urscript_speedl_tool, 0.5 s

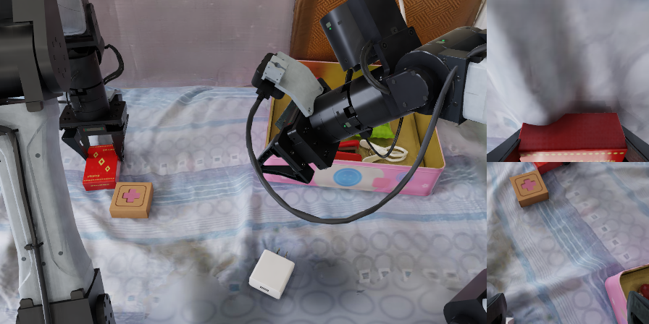R 41 385 386, -63 72 29, 39 -3 92, 80. L -249 530 503, 2 98 -19, 100 -1 10, 54. Camera 548, 0 74 67, 100 0 0

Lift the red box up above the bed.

speedl(in_tool([0.004, -0.004, 0.001, -0.01, 0.03, 0.00]), a=5) # right
rq_move(46) # right
speedl(in_tool([0.000, 0.000, 0.000, 0.00, 0.00, 0.00]), a=5) # left
rq_move(129) # left
